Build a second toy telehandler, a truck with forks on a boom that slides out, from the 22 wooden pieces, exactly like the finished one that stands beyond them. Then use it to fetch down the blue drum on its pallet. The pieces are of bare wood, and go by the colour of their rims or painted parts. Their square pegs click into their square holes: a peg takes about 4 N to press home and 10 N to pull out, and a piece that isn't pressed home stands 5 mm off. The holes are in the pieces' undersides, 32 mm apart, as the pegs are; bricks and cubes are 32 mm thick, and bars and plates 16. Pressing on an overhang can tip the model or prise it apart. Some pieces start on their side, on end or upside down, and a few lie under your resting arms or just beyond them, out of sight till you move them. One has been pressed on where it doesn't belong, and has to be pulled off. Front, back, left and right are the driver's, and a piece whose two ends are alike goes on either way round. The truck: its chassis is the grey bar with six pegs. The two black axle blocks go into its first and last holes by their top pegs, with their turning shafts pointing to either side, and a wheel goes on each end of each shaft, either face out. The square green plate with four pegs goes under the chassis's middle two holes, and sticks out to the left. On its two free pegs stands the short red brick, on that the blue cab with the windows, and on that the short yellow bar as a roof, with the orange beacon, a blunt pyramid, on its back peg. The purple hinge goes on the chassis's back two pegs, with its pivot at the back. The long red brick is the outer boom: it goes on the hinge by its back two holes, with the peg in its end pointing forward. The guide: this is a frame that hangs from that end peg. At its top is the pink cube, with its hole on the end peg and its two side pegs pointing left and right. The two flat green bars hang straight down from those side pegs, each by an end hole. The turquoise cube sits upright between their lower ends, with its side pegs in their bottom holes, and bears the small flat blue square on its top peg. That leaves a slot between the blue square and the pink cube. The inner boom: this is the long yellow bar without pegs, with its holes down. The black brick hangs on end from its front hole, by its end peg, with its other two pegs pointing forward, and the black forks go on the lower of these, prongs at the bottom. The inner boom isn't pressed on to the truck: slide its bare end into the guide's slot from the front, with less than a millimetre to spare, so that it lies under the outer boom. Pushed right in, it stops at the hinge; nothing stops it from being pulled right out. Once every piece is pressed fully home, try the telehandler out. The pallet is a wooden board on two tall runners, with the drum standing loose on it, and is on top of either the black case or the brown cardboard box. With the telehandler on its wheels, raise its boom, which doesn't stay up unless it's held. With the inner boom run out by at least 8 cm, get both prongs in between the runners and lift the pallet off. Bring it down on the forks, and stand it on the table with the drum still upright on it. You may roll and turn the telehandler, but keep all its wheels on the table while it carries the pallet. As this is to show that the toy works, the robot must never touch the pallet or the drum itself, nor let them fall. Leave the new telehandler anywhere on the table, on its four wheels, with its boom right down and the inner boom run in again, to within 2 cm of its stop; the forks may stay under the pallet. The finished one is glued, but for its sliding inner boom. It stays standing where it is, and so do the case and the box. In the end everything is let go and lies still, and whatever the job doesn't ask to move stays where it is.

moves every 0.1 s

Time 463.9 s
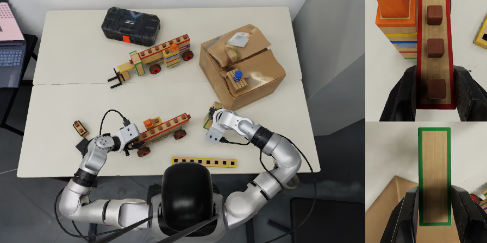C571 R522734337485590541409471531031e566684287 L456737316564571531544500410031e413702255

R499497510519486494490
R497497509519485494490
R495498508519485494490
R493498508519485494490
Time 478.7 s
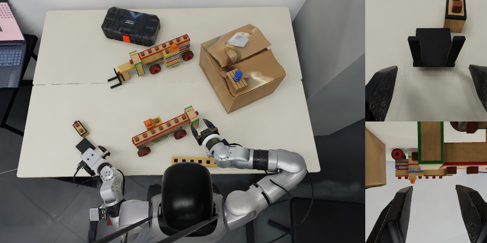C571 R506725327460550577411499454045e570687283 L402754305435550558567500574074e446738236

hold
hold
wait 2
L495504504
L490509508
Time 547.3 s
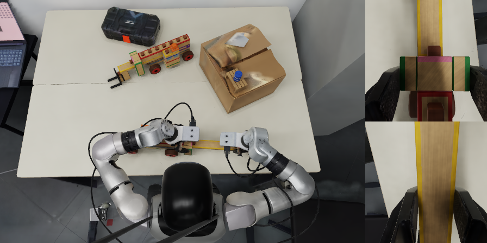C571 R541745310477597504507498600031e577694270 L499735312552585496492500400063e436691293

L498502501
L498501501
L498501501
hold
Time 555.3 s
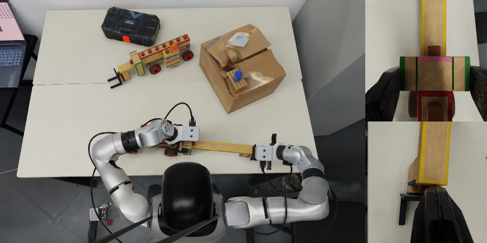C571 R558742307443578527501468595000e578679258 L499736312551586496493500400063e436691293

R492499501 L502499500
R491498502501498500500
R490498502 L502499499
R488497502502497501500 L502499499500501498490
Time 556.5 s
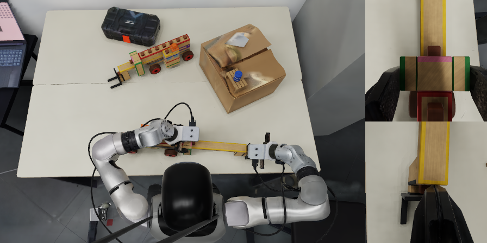C571 R553742308445579527502469595000e577676258 L499736312551586496493500400063e436691293

R484497501502496502500 L502499499
R483497500502497502500
R481496500501496503500 L502499499
R481496500501496503500 L502499499
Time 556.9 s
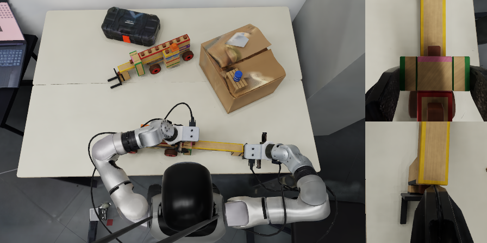C571 R550742308445579527502469595000e577675258 L499736312551586496492500400063e436691293

R485497501501497502500
R500500500500500500500 L500500500
R500500500
hold
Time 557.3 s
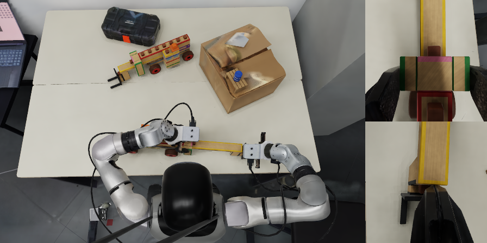C571 R549741308445579527502469595000e577675258 L499736312552585496492500400063e436691293

R497500500
R497500500
R497500500
R497500500
R500500499
R503501498
R504501496500498502500
R504501498
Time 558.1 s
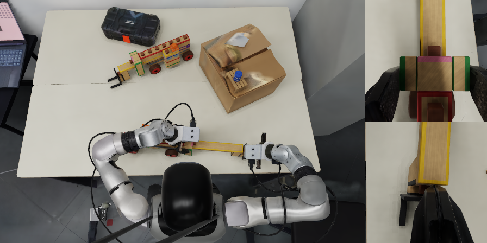C571 R550742308444578527502468595000e577676258 L500735311553585496491500400063e436691293

R503501498 L498501501
R502501499 L498502501
R502501499 L498502501
R502501499 L498502501
R502501499 L498502500
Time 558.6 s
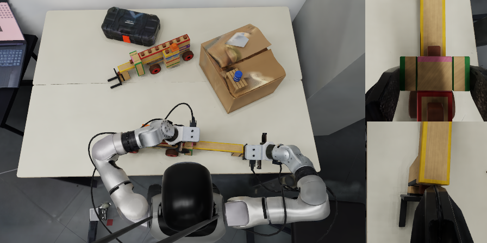C571 R550742308443578527501468595000e577676258 L500735311553585496491500400063e436691293

R502501499 L498502500
L498501501
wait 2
R497500500 L499501500
R494500500 L500500499
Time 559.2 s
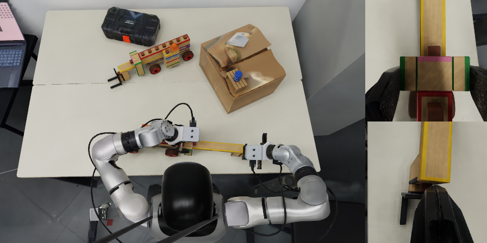C571 R550742307443578526501469595000e577676258 L500735311553585496491500400063e436691293

R493500501
R492498502
R492497502 L502499500
R490497501 L502499499
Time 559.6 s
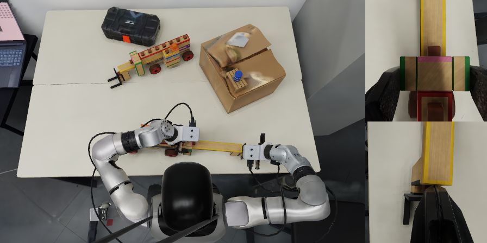C571 R549742307445579526502470595000e577675258 L499736311552586496492500400063e436691293

R488496501 L503498499
R487495501502498502500 L504498499
R486495501502498502500 L504497498
R485495501502498503500 L504497498500502498490
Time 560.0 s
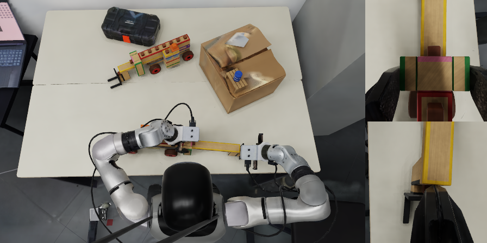C571 R547742307445579526502470595000e576674258 L499736312551586497493500400063e436691293

R484495500502498503500 L504497498500502498490
R485495500502498503500 L504497499
R488496500501498502500 L502498500
R491497500 L501499501500501499490
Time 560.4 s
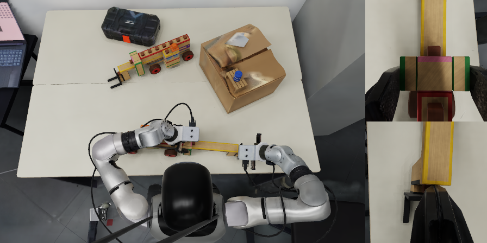C571 R546742307446580527502469595000e576674258 L499736312551586496493500400063e436691293

R492497500501498502500
R492497500501498502500 L502499500
R492497500 L502499499
R492497500501498503500 L502499499
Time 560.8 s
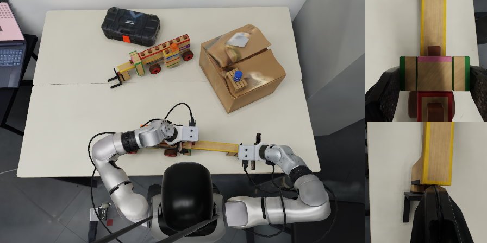C571 R546742307447580526502470595000e576674258 L499736312551586496493500400063e436691293

R492497500501498503500 L502499500
R492496500501498503500 L502499500
R492497500501498503500 L502499500
R492497500501498503500 L502499500
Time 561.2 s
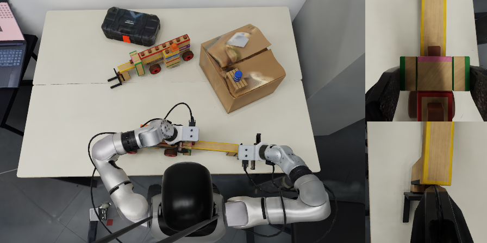C571 R545742307446580526502470595000e576674258 L499736312551586496493499400063e436691293

R493497500501498503500 L502499500
R503492500501499501500 L502499499
R512487499500500500500 L502499499
R517478513506498501500
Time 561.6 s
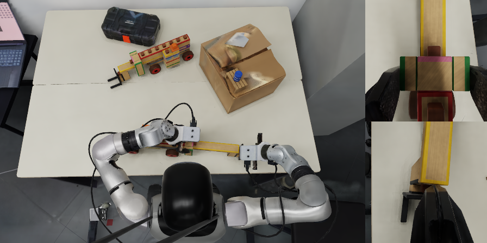C571 R546739307446580526500469595000e575672258 L500735311553585495491500400063e436691293

R519473527512495501500 L497501501
R516468538517493502500 L496501501
R515465541519493501500 L497501501
R515466543520494500500 L498501501
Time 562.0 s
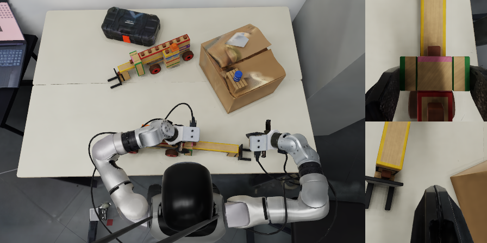C571 R551728319440572535493451587000e577678259 L500735311552585495491500400063e436691293

R515466543521495499500 L498501501
R513470542520498500500
R513473540519500501500
R511481531514501501500
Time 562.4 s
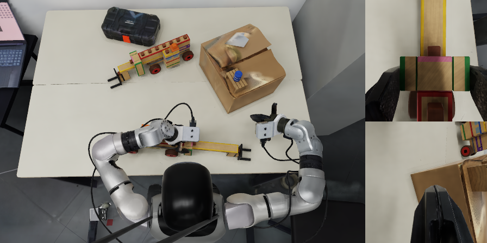C571 R554719333436560548491432573000e579689265 L500735311552585495491500400063e436691293

R508487530512503504500
R506491529510504506500
R504492528510504507500
R505493519507503503500
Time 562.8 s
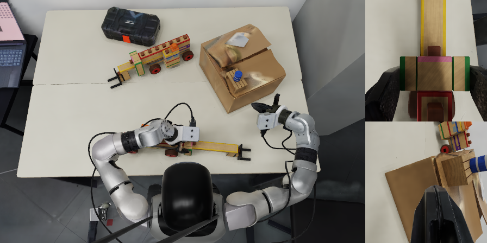C571 R555716343434549556499424565000e576696272 L500735311552585495492500400063e436691293

R501498514504502504500
R497501511502501505500
R495502511501501506500
R496501509501501505500
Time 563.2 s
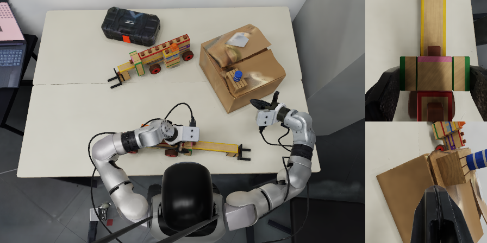C571 R554718346431544558504423564000e574699275 L499735311552585495492500400063e436691293

R496500508501501505500
R496500507500501504500
R495500508501500504500
R495500508501500504500
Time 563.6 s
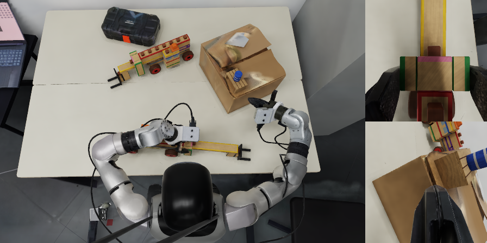C571 R552719349430541558509423564000e573701278 L499736311552585495492500400063e436691293

R497500506
R499498503
R498497502
R498496502
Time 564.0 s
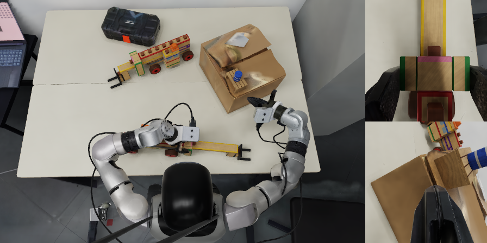C571 R552720349429540559510424564000e572702279 L499736311552585495492500400063e436691293

R498496502
R498496501
R498498501
R499499501
